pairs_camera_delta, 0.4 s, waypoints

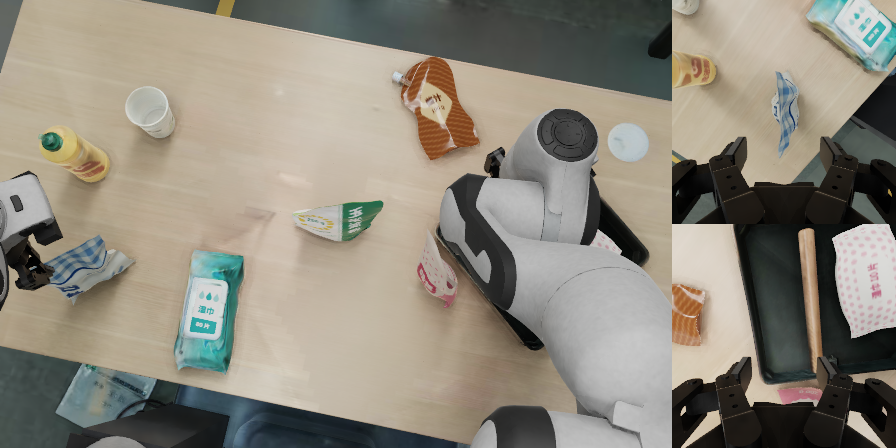R 272 -34 1144, 2 21 98, 51 84 -19, 58. L -433 36 1038, 0 19 98, 44 88 -17, 66. Camera 1300, 0 -19 -98

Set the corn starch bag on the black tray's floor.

R: position x=-65 y=-2 z=-25 rotation rx=-0.5 ry=+0.0 rz=+5.4 grip=+1 | L: position x=+0 y=+0 z=+0 rotation rx=+0.0 ry=+0.0 rz=-0.1
